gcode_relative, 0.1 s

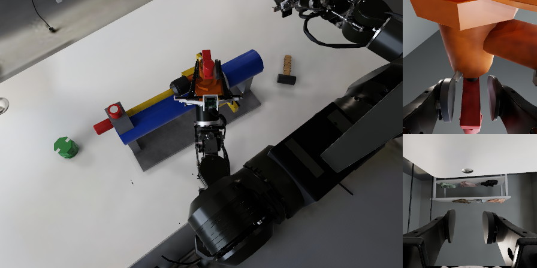R 419 -377 247, 90 -13 -42, 15 99 0, 44. L 316 -40 286, 71 -46 54, 53 85 3, 38. Camera -6 206 852, 30 -21 -93, -58 -82 0

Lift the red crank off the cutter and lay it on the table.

T1 G91 G1 X0.0 Y0.0 Z0.0 A0.0 B0.0 C0.0 S44.4
T2 G91 G1 X1.0 Y-0.5 Z0.4 A0.1 B-0.1 C-0.1 S39.1
